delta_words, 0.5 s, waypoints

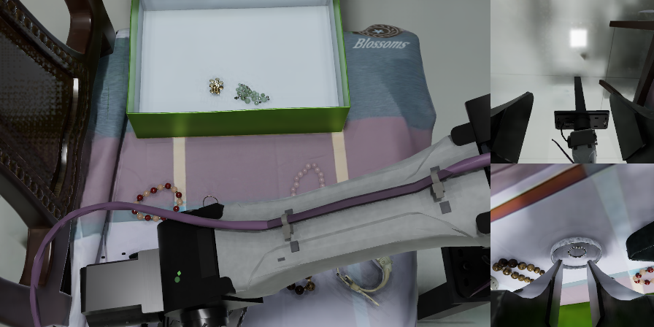R -22 671 117, 0 100 1, -93 -1 38, 26. L -500 398 366, -1 89 45, 100 -2 5, 87. Camera 698, 0 93 36, 100 0 0

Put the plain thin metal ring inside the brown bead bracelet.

R left 22 up 14 away 87 tipleft 1 open 6 L right 0
